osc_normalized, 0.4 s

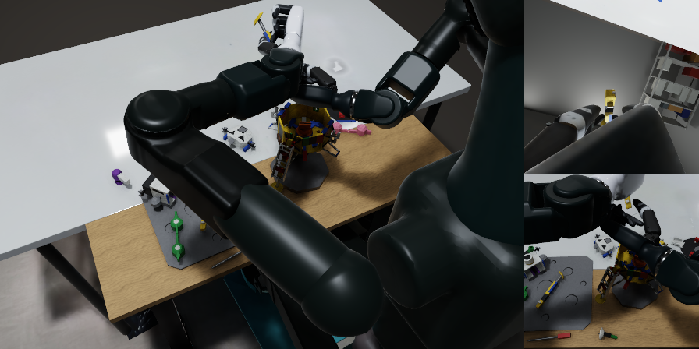R 503 -1 333, 99 2 -11, -5 95 -30, 25, tips -30 59 214, -22 100 207, -28 67 143, -46 80 131, -69 89 130. L 575 10 373, 90 1 -44, 13 -96 24, 11, tips 9 78 217, 3 111 213, 16 73 153, 34 84 140, 58 94 142. Camera -140 383 901, 56 -28 -78, -45 -89 0

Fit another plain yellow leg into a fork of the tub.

[-0.073, 0.002, 0.008, 0.000, 0.000, 0.000, 0.33, 0.000, 0.000, 0.000, 0.000, 0.000, 0.000, 0.000, 0.000, 0.000, 0.000, 0.000, 0.000, 0.000, 0.000, 0.000, 0.000, 0.000, 0.000, 0.000, 0.000, 0.000, 1.00, 0.000, 0.000, 0.000, 0.000, 0.000, 0.000, 0.000, 0.000, 0.000, 0.000, 0.000, 0.000, 0.000, 0.000, 0.000]
